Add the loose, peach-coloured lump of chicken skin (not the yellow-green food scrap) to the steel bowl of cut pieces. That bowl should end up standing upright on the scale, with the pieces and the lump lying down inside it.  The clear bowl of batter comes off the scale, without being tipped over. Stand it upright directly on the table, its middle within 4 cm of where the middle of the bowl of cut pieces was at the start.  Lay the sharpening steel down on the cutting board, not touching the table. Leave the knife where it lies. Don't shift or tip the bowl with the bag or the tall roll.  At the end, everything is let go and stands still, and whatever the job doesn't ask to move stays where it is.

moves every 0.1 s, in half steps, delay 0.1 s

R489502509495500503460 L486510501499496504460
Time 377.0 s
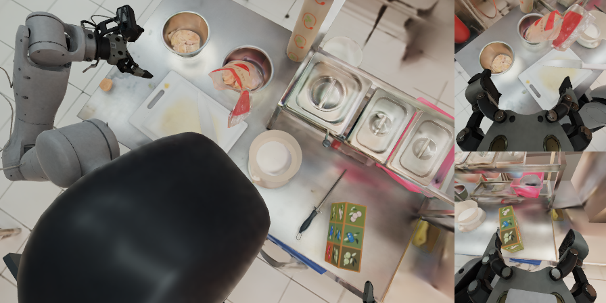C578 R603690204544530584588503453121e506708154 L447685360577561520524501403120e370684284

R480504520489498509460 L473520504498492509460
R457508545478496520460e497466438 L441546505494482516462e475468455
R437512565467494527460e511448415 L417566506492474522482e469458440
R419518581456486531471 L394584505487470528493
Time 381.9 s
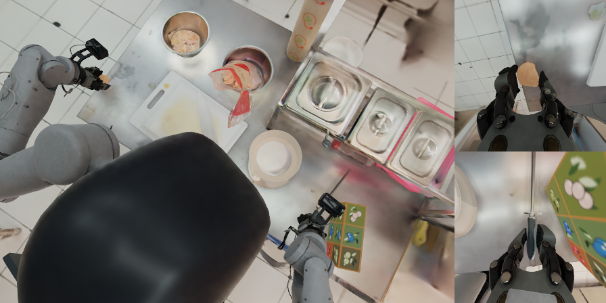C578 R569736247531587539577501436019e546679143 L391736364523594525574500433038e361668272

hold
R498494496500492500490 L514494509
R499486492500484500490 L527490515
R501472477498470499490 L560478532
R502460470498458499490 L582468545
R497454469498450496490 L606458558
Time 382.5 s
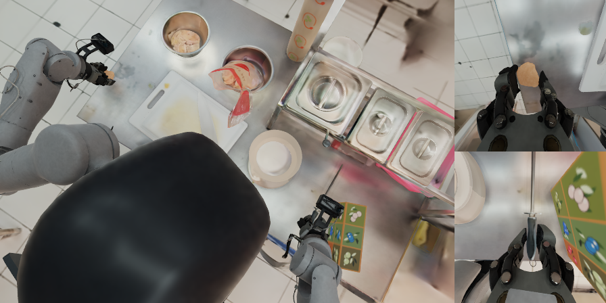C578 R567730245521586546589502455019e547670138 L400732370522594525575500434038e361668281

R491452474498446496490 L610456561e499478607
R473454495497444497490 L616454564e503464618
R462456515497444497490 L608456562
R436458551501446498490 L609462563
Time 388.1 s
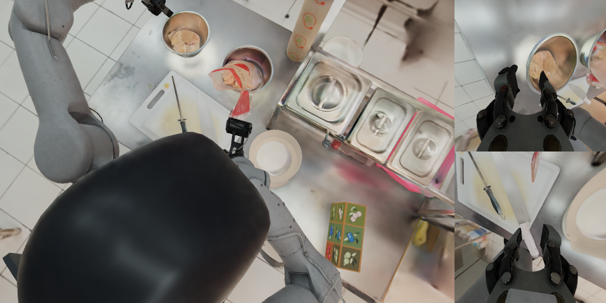C578 R505717292485588546593528477039e554689201 L448721421548587503569464438040e402633349

R621478437507534514500 L501506498
R624490442508534515500
R625496448510536513500
R631506459512538513500e477498387
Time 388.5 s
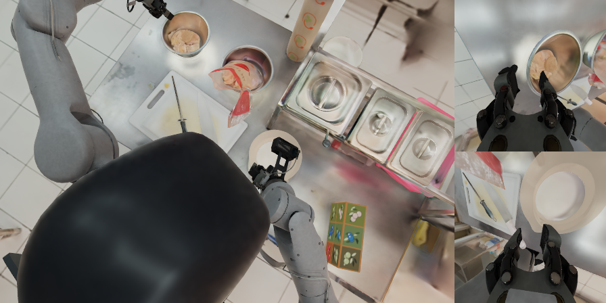C578 R530714282487583555581540458039e555689178 L448722421548588503569464438040e403634349

R629512468514536514500e470500405
R618528481512534513500
R599538494512530510500
R553540503508518506500
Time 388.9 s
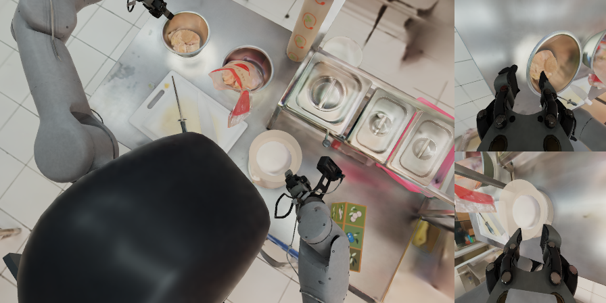C578 R553717279494575566566552446039e550691163 L449722421548587503569464438040e403634349

R520536507503510503500
R500518506
R497506503
hold
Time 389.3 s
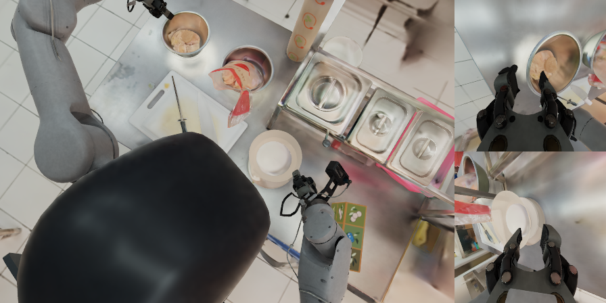C578 R555722279496574567563554444039e547693162 L449722421548587503569464438040e403634349

hold
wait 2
R498502512 L505514497
R493506520502498501500 L509526492
R485526524 L513546482
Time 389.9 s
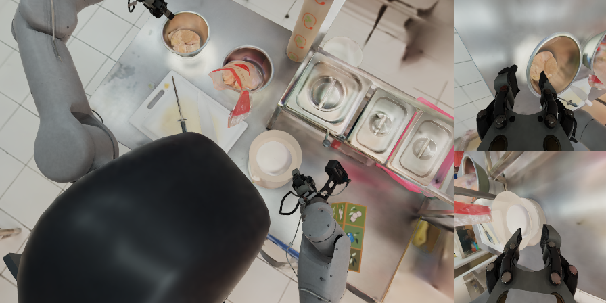C578 R554722281495574567563554445039e546694163 L450724421549587504569464438040e404634349

R479544524 L515558482
R476544516 L513554482
R480534512 L509542484
R489518507499500502461 L502524491499502502460
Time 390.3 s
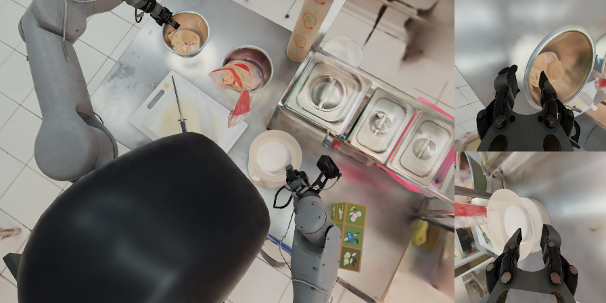C578 R551730285495574568563554445039e545697166 L452733418549587504569464438040e407636350

R493508502499500502461 L501510496499502502460e513498503
R498502499500500500475 L500502500500500500475
R500500500500500500495 L500500500500500500495
hold
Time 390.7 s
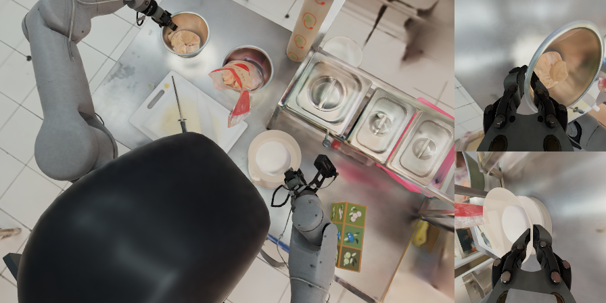C578 R550731286495574567563555445004e544697166 L452735417548588503569464437005e408637351

hold
hold
R500486500 L500486500
R500474500 L500474500
R502464501e500502506 L503466503
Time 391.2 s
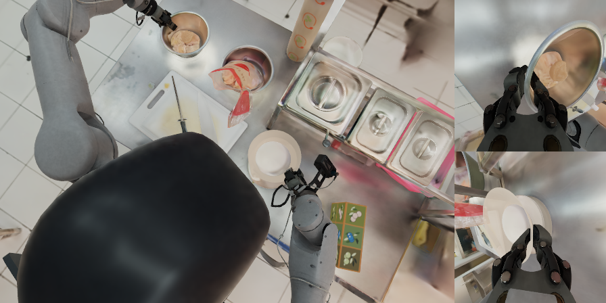C578 R550729285495574567563554445004e544697167 L452733417548588503569464438005e407636350

R502464501e501502508 L504464501
R500476503 L503478500
R500490503 L504490501
R502496501
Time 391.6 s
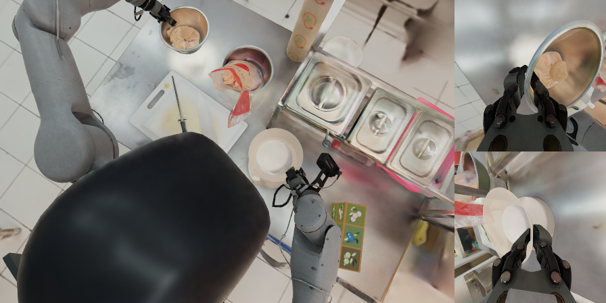C578 R550725285495574567563554445004e545697167 L453728417548588503569464437005e404633349

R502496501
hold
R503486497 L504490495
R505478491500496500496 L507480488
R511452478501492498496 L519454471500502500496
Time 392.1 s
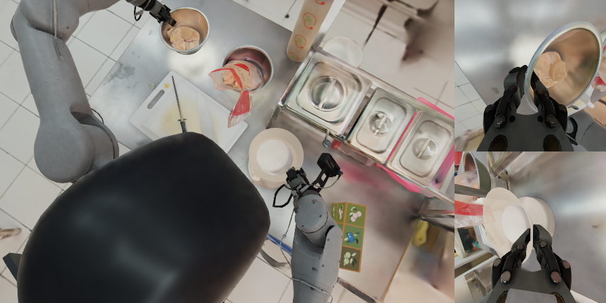C578 R550723285493574567564555446004e546696166 L453727416547588503570465438005e400633348

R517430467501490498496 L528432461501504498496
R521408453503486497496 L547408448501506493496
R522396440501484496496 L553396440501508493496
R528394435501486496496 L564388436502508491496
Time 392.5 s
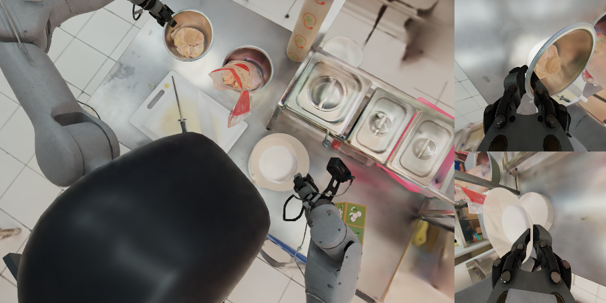C578 R552706275486574566568555453004e551689162 L457713405545589500569466436004e389634342

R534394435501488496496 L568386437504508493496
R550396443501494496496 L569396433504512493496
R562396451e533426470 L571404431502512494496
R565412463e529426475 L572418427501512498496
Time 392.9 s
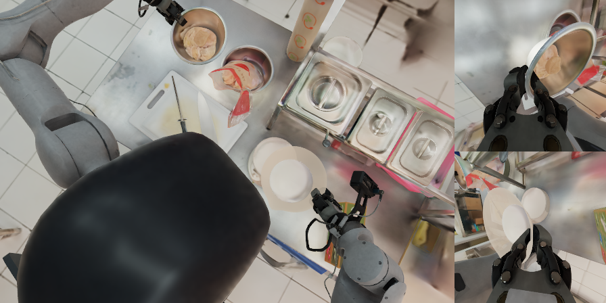C578 R559685264481573565572556459004e557678157 L470693392547588498564464432004e383639339

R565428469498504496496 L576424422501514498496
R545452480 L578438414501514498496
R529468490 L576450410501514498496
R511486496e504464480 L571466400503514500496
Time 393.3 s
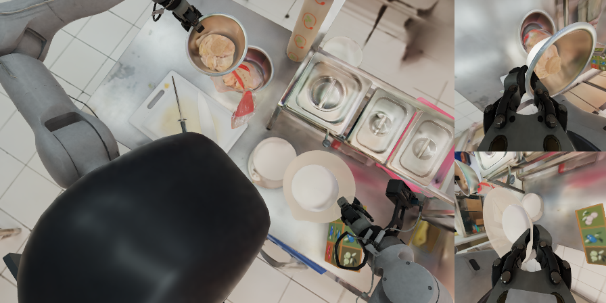C578 R569674259483574565572554457004e560669154 L485680374548588494558464427004e386633341

R506496500e501462474 L566474396503514500496
R508504494 L558486387500514500496
R505502497 L552494385500510500496
L547504382502508501496
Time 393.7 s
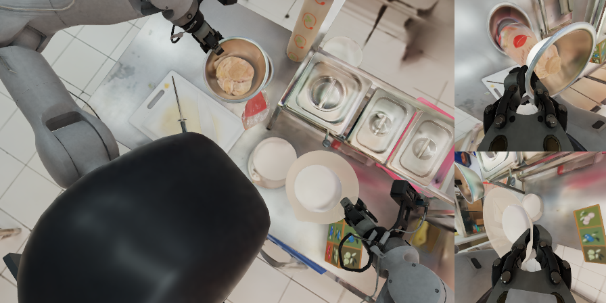C578 R569673259483574565572554457004e561664152 L498676352547588491552464423004e391626342

Re497472482 L544508380502508501496
Re498468477 L539518379500506500496
R505500494 L538524380
L535536383502500501496
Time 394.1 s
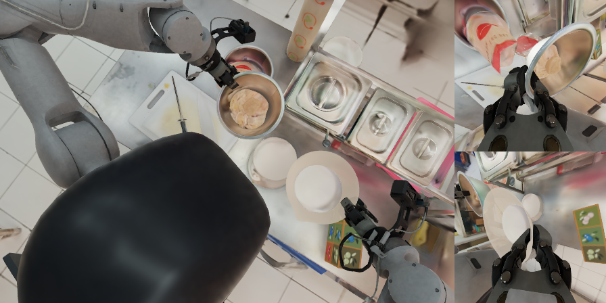C578 R569673259483574565572554457004e561661150 L507679328548587490551463422004e400618344

L536544386502498501496
L536562395500490503496
Re497476485 L539578404500484503496
Re497474485 L536600429499476504496
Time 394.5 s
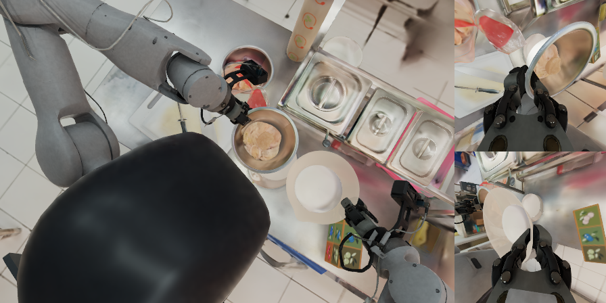C578 R569673259482574565572555457004e561660150 L516690308549587496558464427004e419613347

L532614449497468503496
L529622475497466503496e633530494
L526626488499466504496e625536485
L515608507505474504496
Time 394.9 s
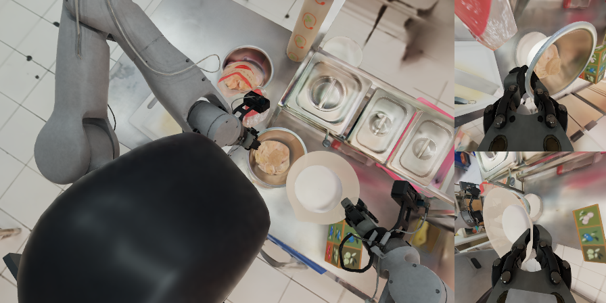C578 R569673259483574565572554457004e561658148 L524713302548587508575464445004e442619348

L506590502500484503496
Re498484490 L502560501499492502496
Re498484490 L490546497
L485530493e516498493
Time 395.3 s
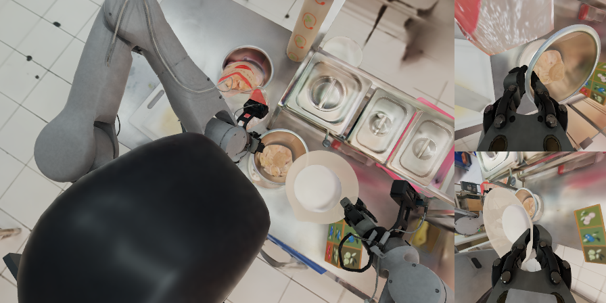C578 R569673259483574565572554457004e561656148 L527723304549586512578462450006e452625346

L481524492499502507495e514494493
L478520492498502509495
L478520492498500509495
L478520492498502509495
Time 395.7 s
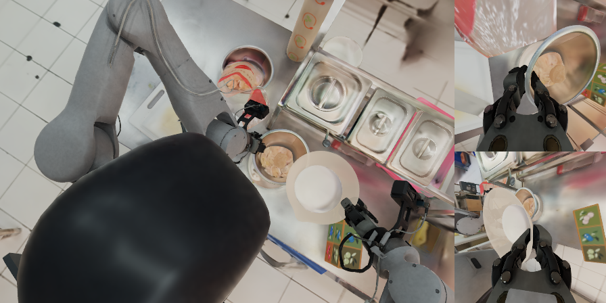C578 R569673259483574565572554457004e561656148 L528724304550586513578462450006e454625346

L478520492498502509495
L478520492496502507495
L478520492496502507495
L478520492498500509495
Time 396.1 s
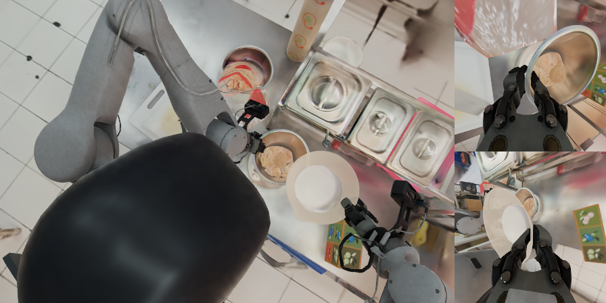C578 R569673259483574565572554457004e561656147 L528724304550586512578462450006e454625346

L478520492498500509495
L478520492498502509495
L478520492498502509495
L478520492498502509495
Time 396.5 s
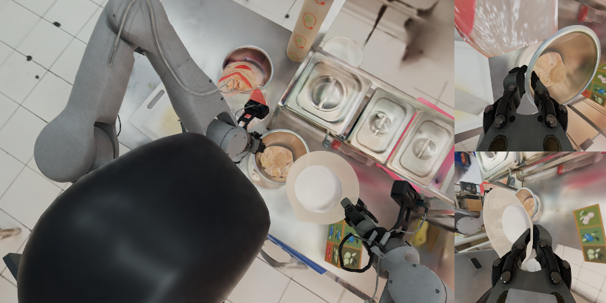C578 R569673259483574565572554457004e561656147 L528724304550586513578462450006e454625346

L478520492498502509532
L478520492498502509532
L487512494499500504523
L493506496499500502505
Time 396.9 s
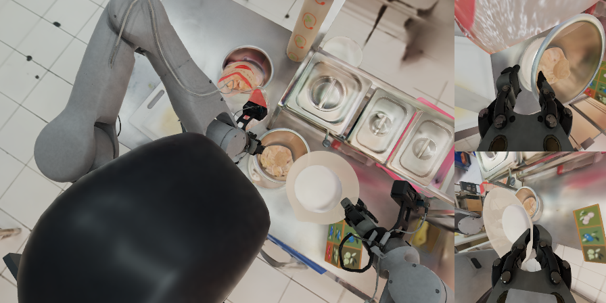C578 R569673259483574565572554457004e561656147 L525726303547588512579465450036e454625346

L498502499
L497502500
hold
L493488502
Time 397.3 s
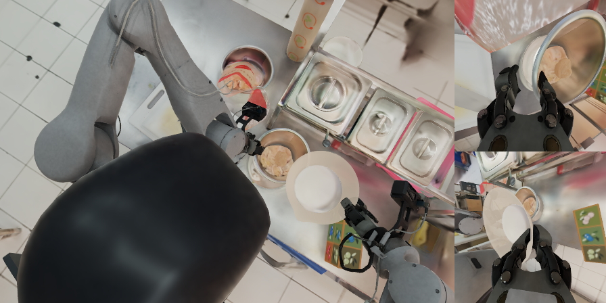C578 R569673259483574565572554457004e561656147 L525726303547588511579464450036e453624346

L489474507
L488448505
L487428503501498498500
L505434463505492497500
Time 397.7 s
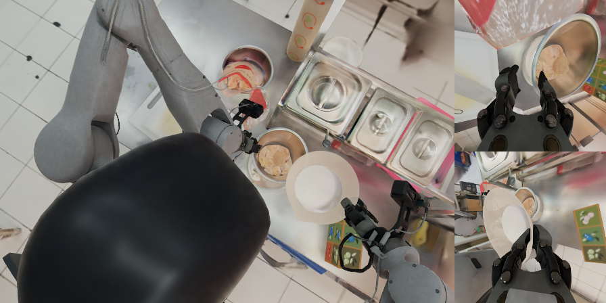C578 R569673259483574565572554457004e561656147 L521718303545589511580466451036e452621345

L522448427508488494500
L530450405504498495500
L533446411503500497500
L535416456498506493500
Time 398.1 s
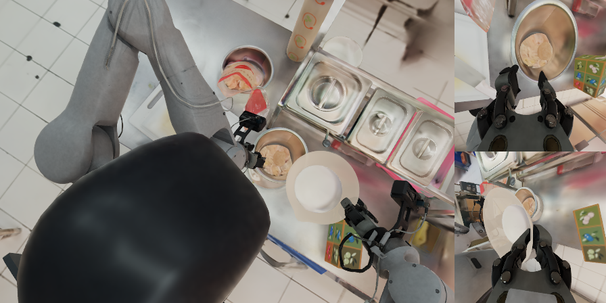C578 R569673259483574565572554457004e561656147 L525709288545588517583466455036e457614340

L526394491492516491500e439434504
L521372525488518487500e387432523
L515362538488520487500
L519362521489514485500
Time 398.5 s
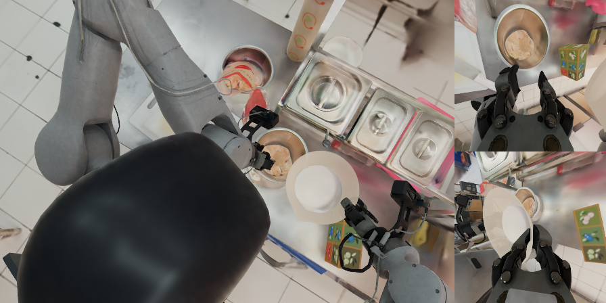C578 R569673259483574565572554457004e561656147 L527686288550587503574459447036e448604340

L525364492489512483500e425450487
L534394469492512485500e470438467
L544424466497510487500
L534474466500506494500
